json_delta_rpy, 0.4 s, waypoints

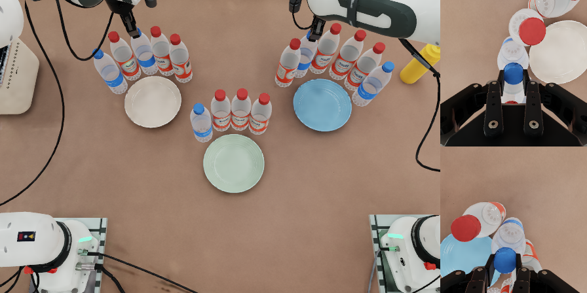R 594 -237 218, -1 -1 -100, 96 -26 -1, 30. L 619 310 221, 0 -1 -100, -95 -31 0, 30. Camera -32 37 1048, 31 1 -95, -1 -100 -2

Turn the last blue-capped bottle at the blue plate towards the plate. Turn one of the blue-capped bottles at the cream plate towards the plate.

{"right": {"position": {"x": 8.9, "y": 2.3, "z": 2.0}, "rotation": {"roll": 0.0, "pitch": -0.5, "yaw": 0.0}, "grip": 0.00}, "left": {"position": {"x": 6.8, "y": -3.9, "z": -1.0}, "rotation": {"roll": 0.3, "pitch": 0.4, "yaw": 0.0}, "grip": 0.00}}
